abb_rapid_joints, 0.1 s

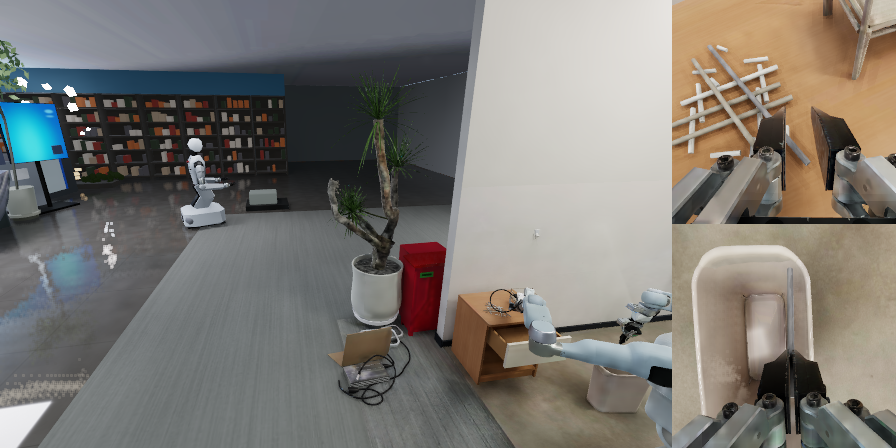R joints 21 16 -61 102 19 -35 -66, 445 -313 326, 12 22 -97, 97 -22 7, 3. L joints -20 -41 59 -87 -85 34 -15, 724 160 422, 74 -28 -61, -45 -88 -14, 17. Camera -629 1500 1481, 93 -20 -32, -22 -98 0
T_ROB_R: MoveAbsJ [21.1,15.9,-60.8,101.8,19.3,-35.5,-66.1], vmax, fine, tool0;
T_ROB_R: g_MoveTo 3.3;
T_ROB_L: MoveAbsJ [-19.8,-40.6,58.8,-87.4,-85.4,33.6,-14.7], vmax, fine, tool0;
T_ROB_L: g_MoveTo 16.5;

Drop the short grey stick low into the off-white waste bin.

T_ROB_R: MoveAbsJ [19.4,11.6,-63.2,104.1,16.4,-34.5,-66.2], vmax, fine, tool0;
T_ROB_R: g_MoveTo 0.0;
T_ROB_L: MoveAbsJ [-20.7,-42.4,59.4,-87.8,-94.3,33.8,-25.6], vmax, fine, tool0;
T_ROB_L: g_MoveTo 17.1;
